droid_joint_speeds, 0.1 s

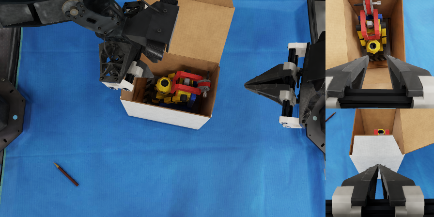R joints 2 -42 55 -25 23 28, 33 -164 247, 15 82 -55, 98 -17 2, 0. L joints 16 -3 9 -19 58 36, 63 36 263, -15 -50 -85, -97 25 2, 27. Camera -129 24 789, 20 -2 -98, 1 -100 2

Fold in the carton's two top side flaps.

[-0.05, 0.25, -0.14, 0.10, 0.01, -0.06, 1.00, 0.27, -0.57, 0.62, -0.45, -0.23, 0.57, 0.81]
